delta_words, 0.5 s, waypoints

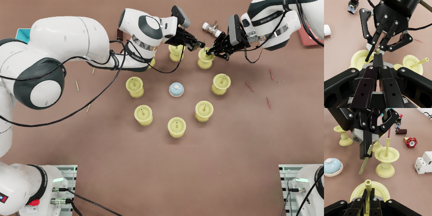R 168 957 580, -79 61 1, 1 0 100, 8. L 127 894 576, 84 55 3, 28 -38 -88, 3. Camera 1051, -4 95 32, 100 4 0

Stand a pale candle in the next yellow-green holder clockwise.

R down 4 tipaway 0 close 8 L right 6 up 5 away 5 tipaway 1 cw 1 tipright 2 close 3
